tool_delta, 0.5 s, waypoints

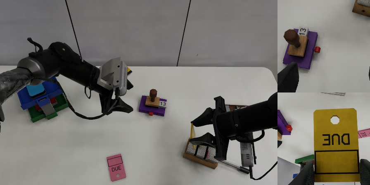R 153 541 268, -65 75 15, -19 3 -98, 45. L -30 525 371, 70 71 1, 1 0 -100, 74. Camera 688, 0 80 59, 100 0 0

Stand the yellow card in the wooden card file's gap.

R509492497508493519495 L500500500500500500501
